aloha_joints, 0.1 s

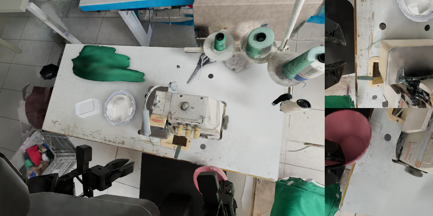R joints 74 -15 9 -147 -3 51 -21, 34 -246 130, 33 -15 -93, 16 -96 21, 2. L joints 55 54 -21 -141 59 24 32, 82 113 143, 32 -38 -87, -17 -92 34, 31. Camera 154 -211 858, 20 26 -94, 5 -96 -26
[0.956, 0.941, -0.358, -2.463, 1.025, 0.413, 0.565, 0.33, 1.284, -0.263, 0.153, -2.573, -0.059, 0.890, -0.361, 0.02]

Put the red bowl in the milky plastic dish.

[0.956, 0.941, -0.358, -2.463, 1.025, 0.413, 0.565, 0.34, 1.246, -0.240, 0.135, -2.598, -0.117, 0.973, -0.333, 0.00]
